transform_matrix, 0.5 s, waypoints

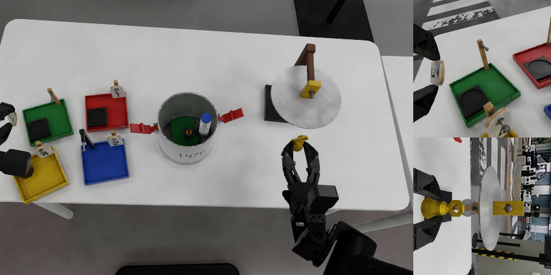R 460 -293 151, 97 -9 -21, -9 -100 0, 25. L 542 450 118, 71 -6 -70, -66 29 -69, 35. Camera 168 21 962, 36 -9 -93, -2 -100 8
right matrix: 0.211 -0.090 0.973 0.460 -0.021 -0.996 -0.088 -0.293 0.977 -0.002 -0.212 0.151; gripper: 0.025
left matrix: -0.242 -0.660 0.711 0.542 -0.956 0.288 -0.058 0.450 -0.166 -0.694 -0.701 0.118; gripper: 0.035

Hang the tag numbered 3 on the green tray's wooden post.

right matrix: 0.212 -0.089 0.973 0.460 -0.022 -0.996 -0.086 -0.293 0.977 -0.003 -0.213 0.151; gripper: 0.000
left matrix: 0.216 -0.679 0.702 0.554 -0.955 -0.297 0.006 0.408 0.204 -0.671 -0.713 0.140; gripper: 0.000
